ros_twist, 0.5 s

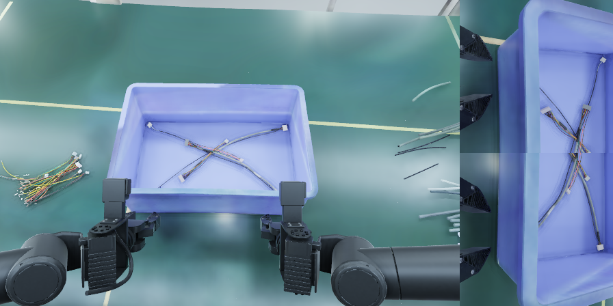R 384 -117 86, 53 2 -85, 4 -100 0, 47. L 373 221 85, 53 1 -85, 3 -100 1, 47. Camera 164 -3 834, 47 3 -88, 5 -100 0

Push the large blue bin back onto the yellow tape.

right_twist: {linear: {x: 0.028, y: 0.000, z: -0.001}, angular: {x: 0.00, y: 0.00, z: -0.01}}
right_gripper: {position: 0.048}
left_twist: {linear: {x: 0.030, y: 0.001, z: -0.001}, angular: {x: 0.02, y: 0.01, z: -0.01}}
left_gripper: {position: 0.046}
